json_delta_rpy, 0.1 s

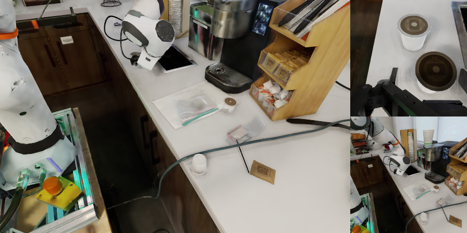R 448 321 26, 0 76 -66, 100 -1 0, 82. Camera 170 -541 483, 34 66 -67, 89 -46 0

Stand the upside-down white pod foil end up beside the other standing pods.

{}
